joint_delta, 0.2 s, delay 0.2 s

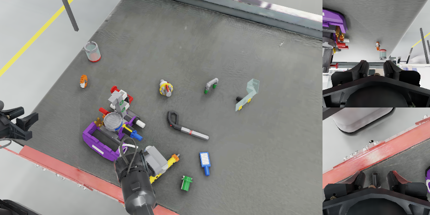R joints 41 96 -64 2 64 67, 226 -84 51, -3 3 -100, 48 88 1, 39. L joints 6 51 -35 -7 24 8, 285 276 176, 81 -3 -58, 3 100 -1, 28. Camera 131 -195 760, 46 17 -87, 35 -94 0

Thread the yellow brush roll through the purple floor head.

R501508498483500503499 L500500499500500499501
